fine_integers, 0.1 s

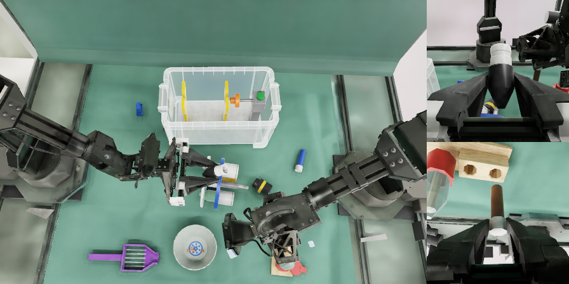R -153 -205 123, 9 -45 -89, 98 18 1, 20. L -52 -9 222, 1 -100 2, -100 -1 0, 25. Camera -281 -12 924, 40 1 -92, 5 -100 1
-15300,-20474,12283,17499,21050,-4234,1951,-5159,-879,22235,12046,-11876,12239,2550

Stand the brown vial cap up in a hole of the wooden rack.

-15351,-20337,11713,17697,21333,-4068,0,-5158,-881,22238,12058,-11876,12240,0
